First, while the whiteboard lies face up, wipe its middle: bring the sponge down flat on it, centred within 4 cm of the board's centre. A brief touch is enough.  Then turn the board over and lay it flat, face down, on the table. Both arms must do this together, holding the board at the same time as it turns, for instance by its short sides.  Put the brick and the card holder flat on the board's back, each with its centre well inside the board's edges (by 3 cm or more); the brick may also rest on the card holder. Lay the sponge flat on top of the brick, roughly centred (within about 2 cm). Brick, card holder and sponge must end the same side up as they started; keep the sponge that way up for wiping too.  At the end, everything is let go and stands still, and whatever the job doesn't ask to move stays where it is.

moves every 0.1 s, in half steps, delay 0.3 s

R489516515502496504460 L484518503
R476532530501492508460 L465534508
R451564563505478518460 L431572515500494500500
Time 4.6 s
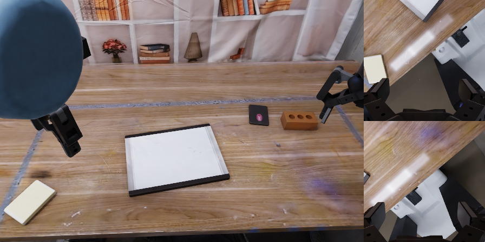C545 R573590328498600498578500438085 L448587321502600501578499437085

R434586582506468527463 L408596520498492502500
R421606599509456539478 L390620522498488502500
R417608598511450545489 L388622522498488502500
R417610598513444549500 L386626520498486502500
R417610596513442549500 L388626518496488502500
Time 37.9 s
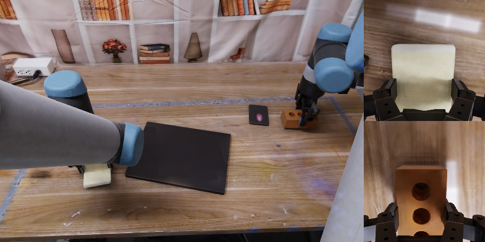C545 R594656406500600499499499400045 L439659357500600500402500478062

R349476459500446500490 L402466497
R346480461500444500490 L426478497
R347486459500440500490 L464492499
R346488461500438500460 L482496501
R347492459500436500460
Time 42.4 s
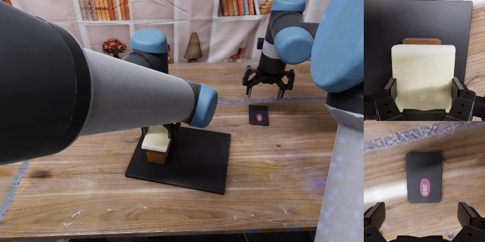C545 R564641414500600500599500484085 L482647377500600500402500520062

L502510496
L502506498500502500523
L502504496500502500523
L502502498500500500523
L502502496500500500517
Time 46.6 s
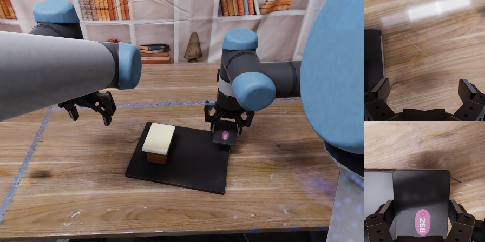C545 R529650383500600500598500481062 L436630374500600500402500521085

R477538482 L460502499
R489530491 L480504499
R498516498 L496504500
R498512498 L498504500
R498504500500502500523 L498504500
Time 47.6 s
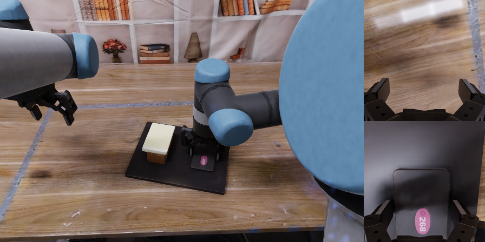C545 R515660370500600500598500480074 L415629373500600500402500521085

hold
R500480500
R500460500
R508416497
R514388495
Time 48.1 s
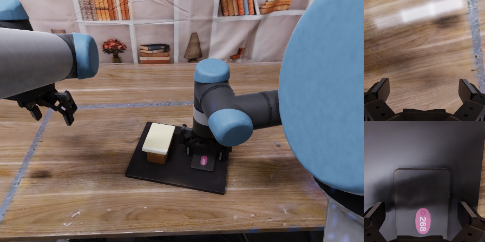C545 R515660370500600500598500480085 L415629373500600500402500521085

R537372485
R554380478
R558410478
R547436481
R525472490
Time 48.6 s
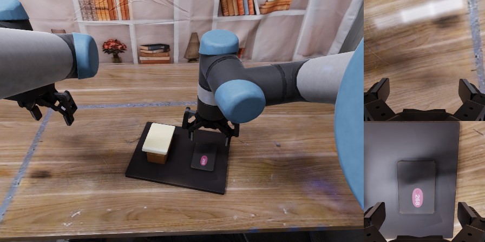C545 R520638367500600500598500480085 L415629373500600500402500521085

R512486495
hold
hold
hold
hold
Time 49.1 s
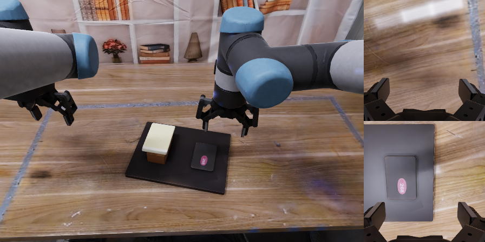C545 R526630365500600500598500480085 L415629373500600500402500521085

hold
hold
hold
hold
hold
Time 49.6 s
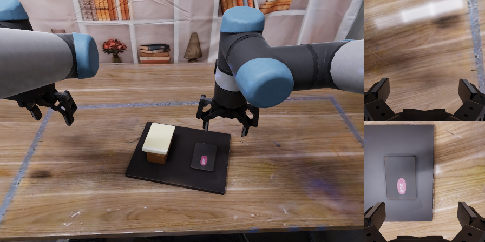C545 R526630365500600500598500480085 L415629373500600500402500521085

hold
hold
hold
hold
hold
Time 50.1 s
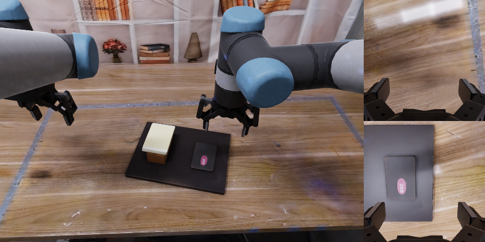C545 R526630365500600500598500480085 L415629373500600500402500521085

done
